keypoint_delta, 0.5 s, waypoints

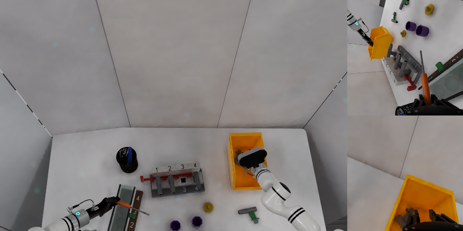R 303 1241 500, -6 71 70, 91 -24 32, 29. L -217 1228 303, 62 58 53, -43 81 -39, 15. Camera 1359, 0 88 48, 100 0 0

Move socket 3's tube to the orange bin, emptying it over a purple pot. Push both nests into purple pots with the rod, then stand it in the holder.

R501482497496502499505500501 L500500500506488506494512494
